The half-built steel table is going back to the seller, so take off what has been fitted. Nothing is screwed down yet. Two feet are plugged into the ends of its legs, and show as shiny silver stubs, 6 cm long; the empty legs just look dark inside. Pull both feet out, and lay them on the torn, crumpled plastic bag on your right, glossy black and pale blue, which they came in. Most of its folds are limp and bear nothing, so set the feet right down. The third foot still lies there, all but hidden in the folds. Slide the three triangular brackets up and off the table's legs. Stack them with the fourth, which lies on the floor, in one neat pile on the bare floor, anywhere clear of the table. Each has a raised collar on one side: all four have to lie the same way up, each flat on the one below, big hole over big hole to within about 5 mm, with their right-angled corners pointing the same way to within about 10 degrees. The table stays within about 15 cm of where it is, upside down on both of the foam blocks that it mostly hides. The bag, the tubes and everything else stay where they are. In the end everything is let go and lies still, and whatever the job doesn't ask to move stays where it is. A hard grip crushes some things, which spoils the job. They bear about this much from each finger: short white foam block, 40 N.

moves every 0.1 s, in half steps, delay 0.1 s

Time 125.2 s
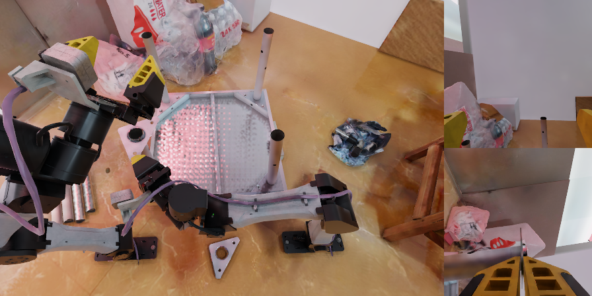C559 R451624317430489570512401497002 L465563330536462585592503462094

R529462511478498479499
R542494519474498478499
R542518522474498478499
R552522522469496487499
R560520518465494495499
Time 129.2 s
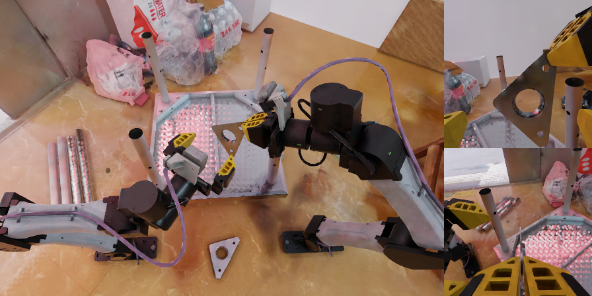C559 R515610329416534542548510587002 L497622323555489583584506445094

R498526490471498504499 L512528495
R495530493472498503499 L508522496497498497500
R494532498473498498499 L507518498497496497500
R492536501474498497499 L505514497498496499500
R490540500474496497499 L505514497
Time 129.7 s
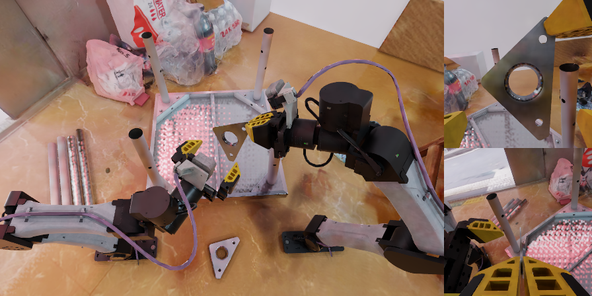C559 R517609328414532539547522585002 L499628322556492583583507445094

R489538501478496495499 L504510498
R493538499473498498499 L500506500
R497540497465500502499
R497540497467500499499
R493540496474498497499
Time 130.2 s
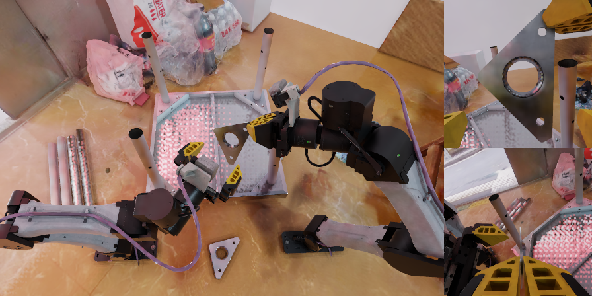C559 R518609328413532538547532582002 L500630322556492583583508445094

R488540498479496493499
R487540503482496493499
R487540503484496492499
R489540504484496492499
R489536504486496491499
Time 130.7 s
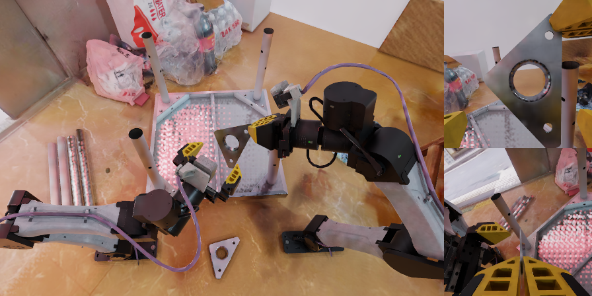C559 R518610327412532535546537581002 L500630322554491584584506446094

R491526505491498492499
R492516504495498496499
R497506500
hold
R501494498
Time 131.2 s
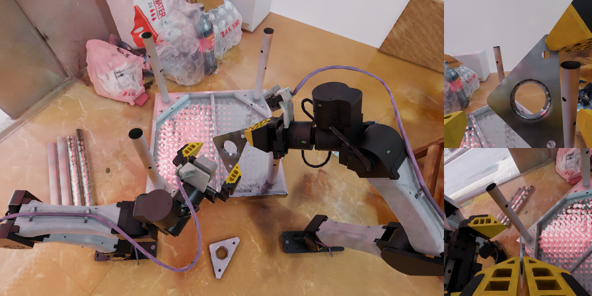C559 R516615328413538532547540579002 L500630322554491584584506447094

R501494498
R501494498
R503494500
R503494500
R500494500
R500494500
R499496502
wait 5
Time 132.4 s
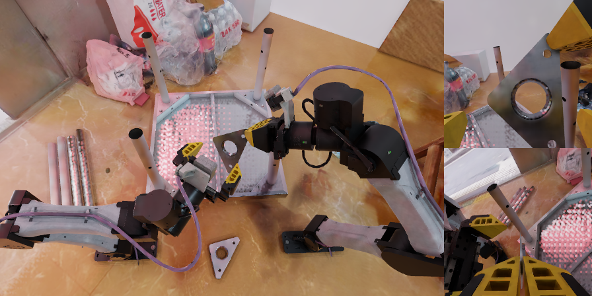C559 R517614327413537532546539579002 L500630322554491584584506447094

hold
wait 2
L506500505
L511500512
L516500518
L515494523498500499500
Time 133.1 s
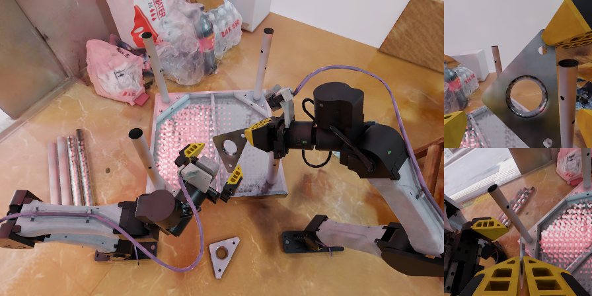C559 R517614328413537532546539580002 L501631322555492583584508446094

L511488522
L510480519498498493500
L507476516498498493500
L507476516498498493500
L506478518498498493500
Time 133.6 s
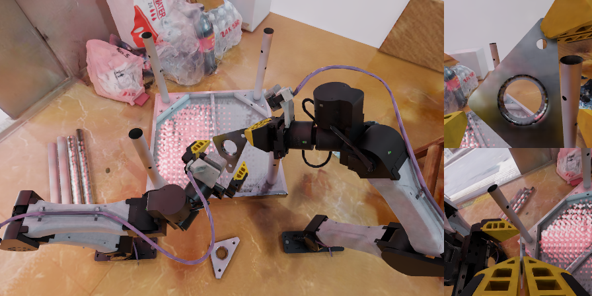C559 R517614328413537532546539580002 L504632325554494584584508446094

L503480515499498494500
L501480511499498494500
L499480507499500494500
L498480506501500493500
L498480506
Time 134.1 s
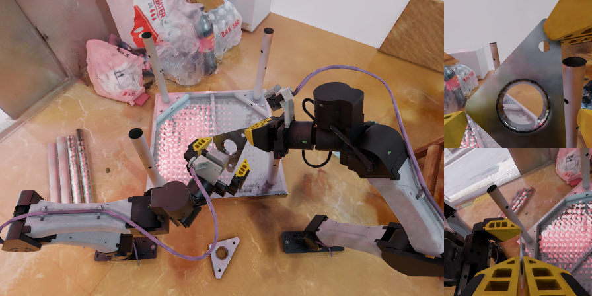C559 R517614328413537533547539579002 L505632326554494584584507447094

L498480506
L497480503
L497482503
R501504498 L499486502
R503506497 L500490500
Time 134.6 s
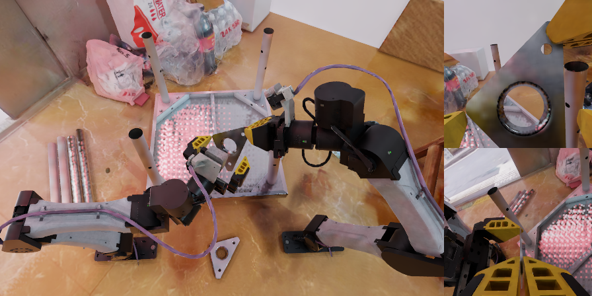C559 R516613328413535534546539580002 L505631327554493584584506447094

R501508496 L500492500
R501508496 L501494498
R501508496 L501494498
R501508496 L501494498
R501508496 L500494500
R503508497 L500494500
R501508498 L498494499
R500508497 L498496499
R501508496 L498496499
R500508497 L498496499
R501508498
R500508497
R500508497
R500508497
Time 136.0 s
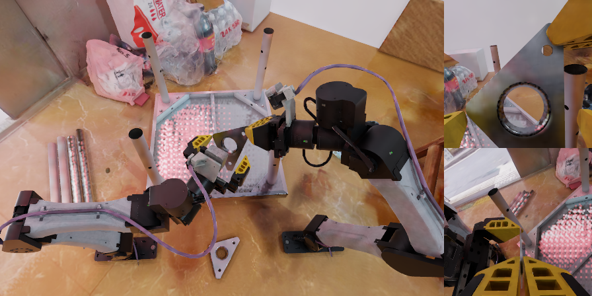C559 R517613328413535534546539580002 L505630327554493584584505446094

R500508500
R500508500
R498508499 L496490505502500501500
R498508499 L494484508503500503500
R500508500 L492482509
R498494506 L492488509
R497474510511504509499 L496510507501500508500
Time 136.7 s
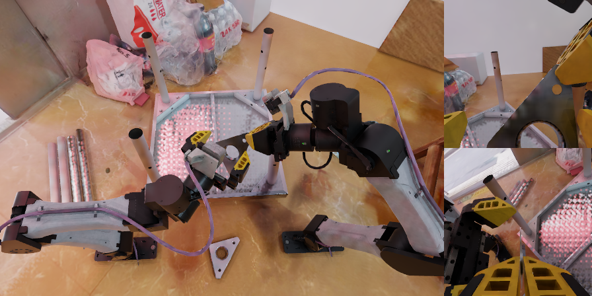C559 R517617327414542530548542578002 L504625328554489583584503446094

R495468512514504511499 L501524506500500513500
R495468512514504511499 L502530504499498514500
R497468510512504510499 L502530504499498514500
R498472509511504509499 L502530504499498514500
R498480506508502506499 L502530504497498513500
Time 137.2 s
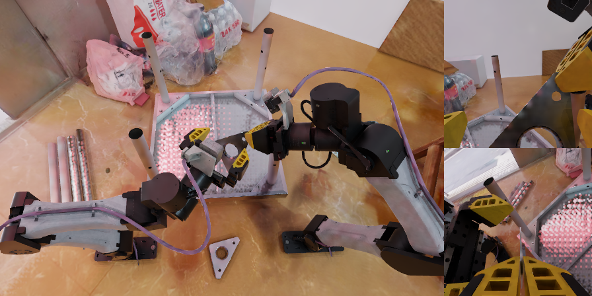C559 R517616328414540532547540578002 L504624328554487583584503445094

R500484503506502505499 L502530504497498513500
R502490501 L502530504498498512500
R500496500 L500524503498498509500
L500520503498498506500
L500514503
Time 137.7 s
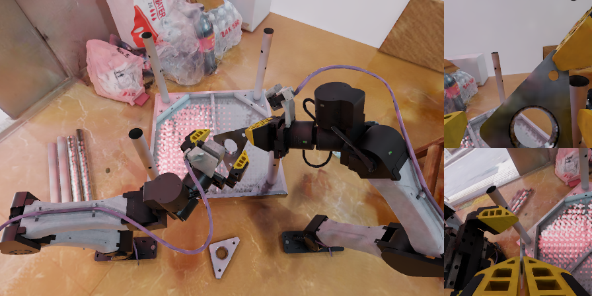C559 R517614328413536534547539579002 L504627328555491583584506446094

L499508502
hold
hold
hold
hold
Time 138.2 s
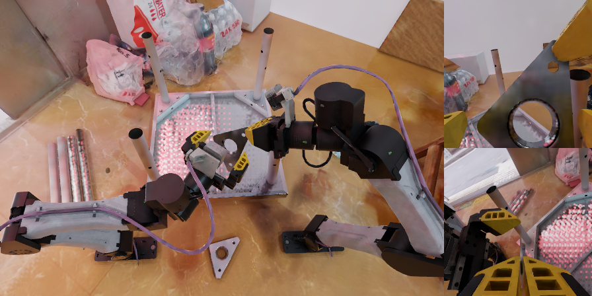C559 R517614328413536534547539579002 L504628328555492583584507446094

L500504500498502496500
L503510500498504493500
L503508500499504494500
L500498500501502493500
L500486497501502493500
L500484497499504492500
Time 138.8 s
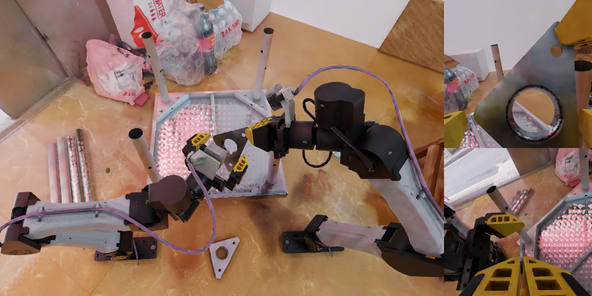C559 R517614328413536534547539579002 L504631329554493584584507446094

L500484497501502493500
L500484497501502493500
L500484497502502494500
L500486497502502494500
L500488497
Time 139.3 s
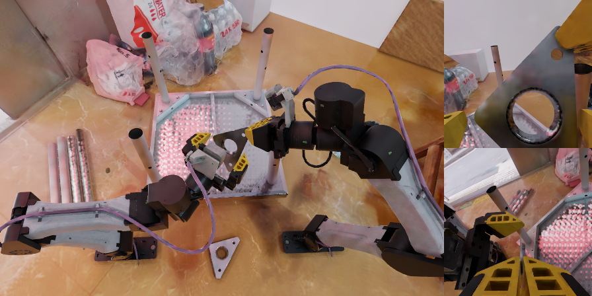C559 R517614328413536534547539579002 L504630329554492583584505446094

L501492498
hold
hold
hold
hold
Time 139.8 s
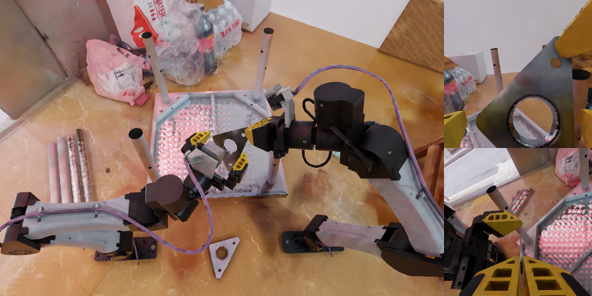C559 R517614328413536534547539579002 L504629329555490583584504445094

hold
L500502500499500502460
L500500500499500502460
L500502500499500502460
L499502502499500502460
L499502502499500502460
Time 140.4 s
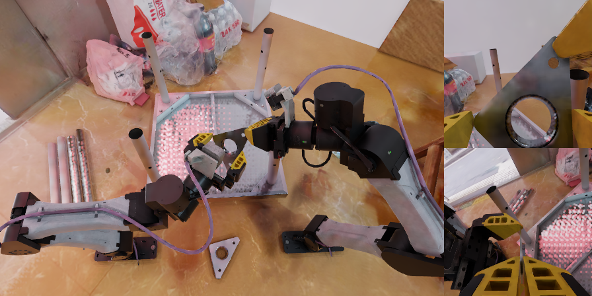C559 R517614328413536534547539579002 L504629328555490583583504445082

hold
hold
hold
hold
hold
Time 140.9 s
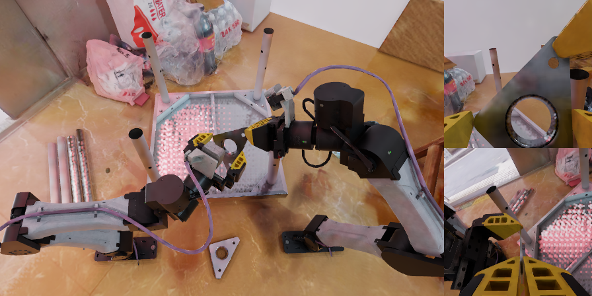C559 R517614328413536534547539579002 L504629328555491583583504445082

R501500498500500500526
R501502498498500499526
R501500498500500500518
R501500498 L498492499
L500492497
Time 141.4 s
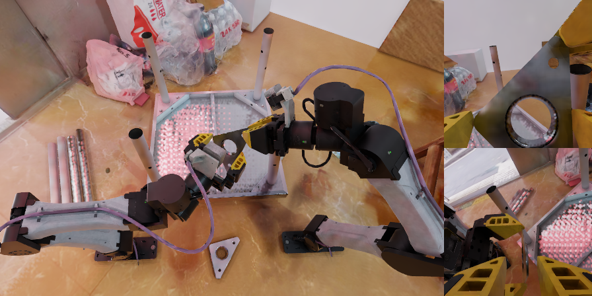C559 R517614328413537534547539579026 L504630329555493583583506445082

L500490497
L500492497
L498492499
R522492495 L486508501497500497490
R545484490500502497500 L475528505494500501490
R560480500501508496540 L477560499485500506490
R565478512502510494540 L488594495476500514490
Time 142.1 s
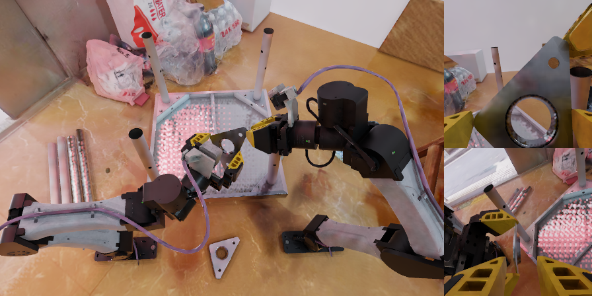C559 R521612329415538536550539577044 L501630329555492583584502445082

R554490516500510490540 L502608491472500518490
R544516528497512485529 L508622484468500523490
R533536538494514482520 L509626476467500524490
R532554552492518478506 L509630474466498526490
R523546545492514481500 L504610483472496524490
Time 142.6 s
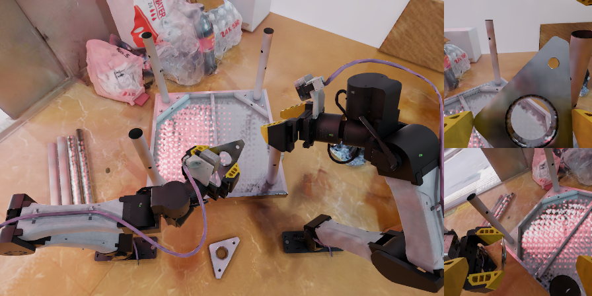C559 R531610333421540547560535572093 L502643326557507582582499443082

R514540530494510485500 L500612482472494524490
R509534518496506489500 L496610476472494524490
R510532513498506490500 L498618467468494526490
R510522510498504493500 L495598475475494524490
R508512506 L492594472475492524490
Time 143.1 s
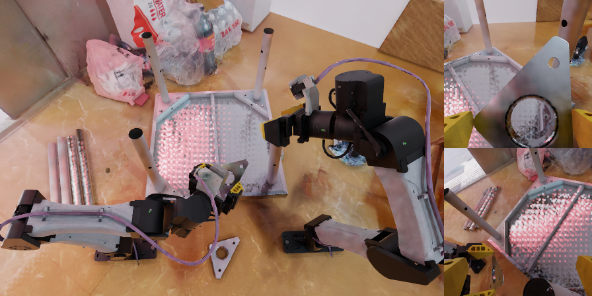C559 R533617338427549549567533567094 L504662319555530578582499443082

R506508505 L490586465475492521490
R505508504 L493592458472492521490
R505508504 L490576468476492519490
R505508504 L487576466476492519490
R505506504 L485576459475492521490
